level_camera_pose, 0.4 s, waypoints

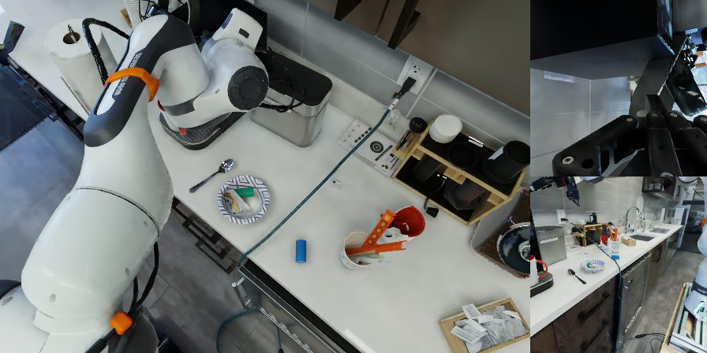R -133 551 641, -32 44 84, -94 -1 -35, 0. Camera 944, 0 89 45, 100 0 0
R467638410468544584406499465000

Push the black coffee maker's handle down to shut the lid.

R468635431467536587406499465000
